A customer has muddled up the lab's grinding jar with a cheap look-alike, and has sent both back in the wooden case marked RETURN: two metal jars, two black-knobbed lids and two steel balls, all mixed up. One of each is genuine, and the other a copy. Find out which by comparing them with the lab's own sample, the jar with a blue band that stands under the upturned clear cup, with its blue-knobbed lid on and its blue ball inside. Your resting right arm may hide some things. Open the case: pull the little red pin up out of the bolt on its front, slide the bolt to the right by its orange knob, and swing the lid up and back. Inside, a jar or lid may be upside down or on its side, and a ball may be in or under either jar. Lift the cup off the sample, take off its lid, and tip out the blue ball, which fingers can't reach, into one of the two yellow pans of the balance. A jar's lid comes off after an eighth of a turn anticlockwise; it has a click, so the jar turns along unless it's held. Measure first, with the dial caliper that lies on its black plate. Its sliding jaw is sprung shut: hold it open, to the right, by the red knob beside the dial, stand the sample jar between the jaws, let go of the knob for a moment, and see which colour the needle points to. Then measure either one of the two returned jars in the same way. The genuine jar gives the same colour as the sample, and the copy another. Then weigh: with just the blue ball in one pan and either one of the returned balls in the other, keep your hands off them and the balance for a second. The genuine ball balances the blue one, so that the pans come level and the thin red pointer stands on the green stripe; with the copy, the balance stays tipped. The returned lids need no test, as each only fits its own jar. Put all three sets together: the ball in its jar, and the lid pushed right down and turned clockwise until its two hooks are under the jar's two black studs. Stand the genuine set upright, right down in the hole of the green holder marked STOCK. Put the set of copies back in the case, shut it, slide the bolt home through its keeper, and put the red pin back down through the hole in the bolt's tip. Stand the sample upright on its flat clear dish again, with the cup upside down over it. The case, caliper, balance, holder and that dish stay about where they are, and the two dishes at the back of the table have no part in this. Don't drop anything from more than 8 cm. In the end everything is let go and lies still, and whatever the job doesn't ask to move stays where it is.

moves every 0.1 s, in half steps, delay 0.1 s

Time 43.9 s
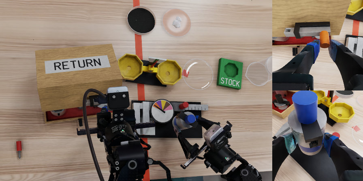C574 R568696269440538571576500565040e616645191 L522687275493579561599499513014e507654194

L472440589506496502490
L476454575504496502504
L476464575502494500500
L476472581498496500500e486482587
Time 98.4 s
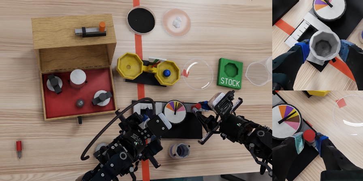C574 R583708280451571551572500569016e632635220 L553705266557569544560500420043e488650208

R504502496 L498484500
R504502496 L498466502
R504502496 L498450506
R492502498 L501456486502514500490
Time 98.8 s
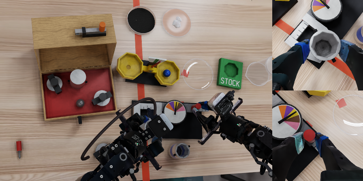C574 R583708280451571551572500569016e632636220 L553701265557571542560499420043e486649208

R478502499 L506468464502530498490
R466500500 L512480449502538496490
R464500502 L515486447502538496490
R464500502 L514500449500536498490
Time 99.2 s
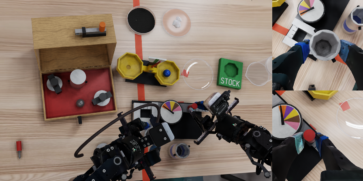C574 R579708280451571551572500569016e631637220 L552697258563571531544500410043e481646207

R462500502 L512510449502536498490
R476500503500500500515 L510518454502538496490
R490498502500500500515 L506526454500538498490
R496498502500498500512 L505534476502520500490
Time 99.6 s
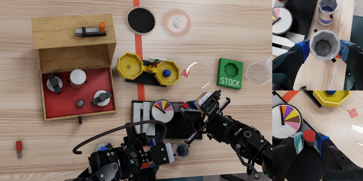C574 R574708280451570551572500569017e628639221 L553699248570570515522499402043e478644208

R496500502 L506540494502506500490
R504488494 L508530502
R509480486 L512514505
R507482488 L512502507
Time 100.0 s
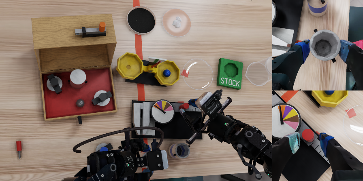C574 R575707280451571551572499569029e629638220 L552707244570571509513500401043e480645210

R505488486 L510498504500500496516e497498518
R507486488 L506500502500500498516e495496518
R508486490 L504500502500502500514
R506486492 L504498502
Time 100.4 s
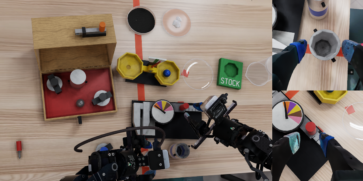C574 R577704277451571551572500570029e632635219 L554707244571570509513500401056e480645211

R504488490 L506496502
R504488490 L504498502
R504488492
R502490494
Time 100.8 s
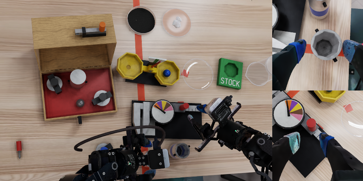C574 R578702275451571551572500570029e634633218 L554707245570570509513500401057e479645212

R500496498
Le496496510
Le496496508
hold
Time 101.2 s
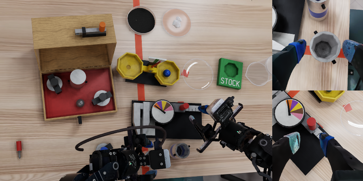C574 R579701275451571551572500570029e635632217 L554707245571570508512500401057e479644213

hold
hold
L488490497
L476480497
L468464495
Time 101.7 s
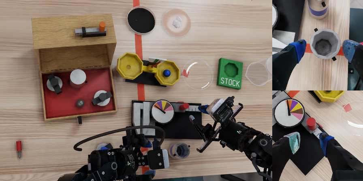C574 R579701275451571551572500570029e635632217 L552706245570571509512500401057e478643213

L464456494
L464450502500488500500
L469446515498476500500
L471460525498468500473
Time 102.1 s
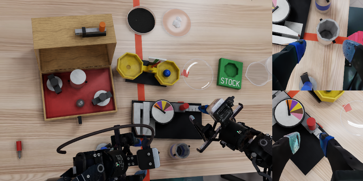C574 R579701275451571551572500570029e635632217 L545698246569571513518500402057e471636210

L465480528498464500473
L461490528496462502484
L459492528496462502500
L461490528496462500500
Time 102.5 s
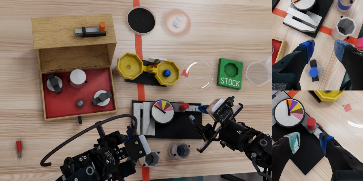C574 R579701275451571551572500570029e635632217 L537694253563572530544499410032e467631207

L461492528496462502500
L461492528496462502500
L463490528496462502500
L461492528496462502500
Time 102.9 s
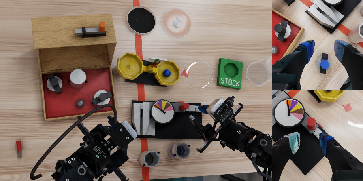C574 R579701275451571551572500570029e635632217 L528692259551574544567498426031e466629205

L463490528498462502500
L459492528498462502500
L461492528496462500500
L461492528496462502500
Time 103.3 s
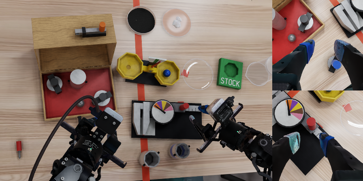C574 R579701275451571551572500570029e635632217 L521691265538575554583498445031e466628204

L463490528496462502500
L467492528496462500500
L467492530498462500500
L467514530498464500500e526538493
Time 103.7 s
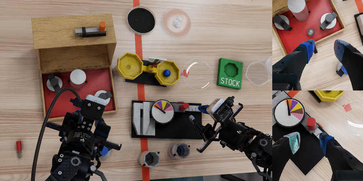C574 R579701275451571551572500570029e635632217 L511690272517578560596499473031e467631204

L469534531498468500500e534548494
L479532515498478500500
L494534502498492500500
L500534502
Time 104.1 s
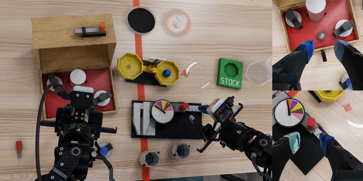C574 R579701275451571551572500570029e635632217 L505695277506578562600499491031e472637203

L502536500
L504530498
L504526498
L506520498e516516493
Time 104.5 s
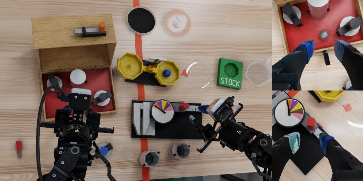C574 R579701275451571551572500570029e635632217 L505701276505579562600499492031e474640203

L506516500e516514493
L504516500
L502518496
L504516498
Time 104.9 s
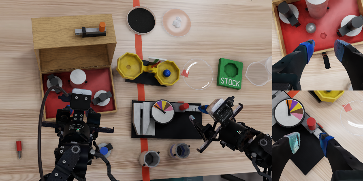C574 R579701275451571551572500570029e635632217 L505704277506578562600499492031e476642202

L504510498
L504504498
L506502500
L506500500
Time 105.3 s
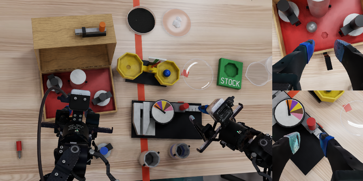C574 R579701275451571551572500570029e635632217 L505705277505578562600499492031e477642202

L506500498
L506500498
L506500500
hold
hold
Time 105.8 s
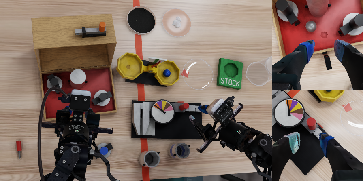C574 R579701275451571551572500570029e635632217 L505706277505578562600499492031e477642202

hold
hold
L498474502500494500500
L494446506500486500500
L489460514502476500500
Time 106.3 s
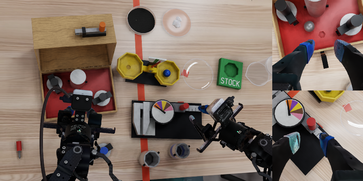C574 R579701275451571551572500570029e635632217 L506703277504579562600499494031e477643202

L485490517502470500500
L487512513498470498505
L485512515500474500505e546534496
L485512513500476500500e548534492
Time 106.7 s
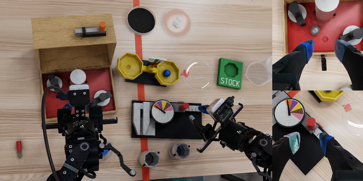C574 R579701275451571551572500570029e635632217 L504701280493578562599499512034e480645203

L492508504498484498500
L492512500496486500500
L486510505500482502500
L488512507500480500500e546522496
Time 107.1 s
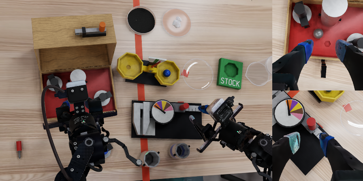C574 R579701275451571551572500570029e635632217 L503703281487579560597499523035e487649202

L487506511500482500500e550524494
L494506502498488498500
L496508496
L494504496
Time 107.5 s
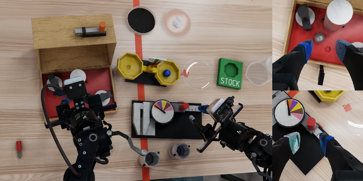C574 R579701275451571551572500570029e635632217 L502703283481578560595498532035e493652202

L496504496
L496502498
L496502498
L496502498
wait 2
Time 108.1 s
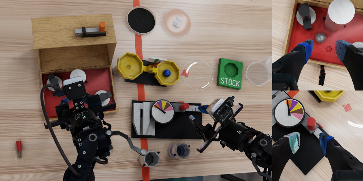C574 R579701275451571551572500570029e635632217 L501703283481578559595499532035e493652202

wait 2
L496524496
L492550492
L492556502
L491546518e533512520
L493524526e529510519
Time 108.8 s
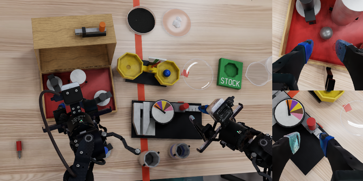C574 R579701275451571551572500570029e635632217 L499713282480579558595500532035e496653202

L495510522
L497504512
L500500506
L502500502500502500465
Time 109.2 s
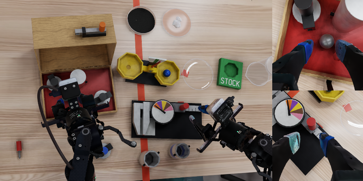C574 R579701275451571551572500570029e635632217 L498715285480579558594499533035e500655205

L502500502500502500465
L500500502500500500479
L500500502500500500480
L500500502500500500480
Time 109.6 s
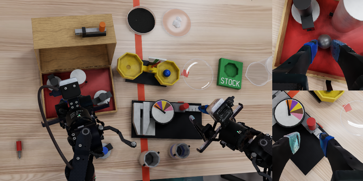C574 R579701275451571551572500570029e635632217 L499715285480579559594499533021e500655205

L500500502500500500480
L500492500
L500484500
L502464502
L496444506
L519426487498508500490e495496472
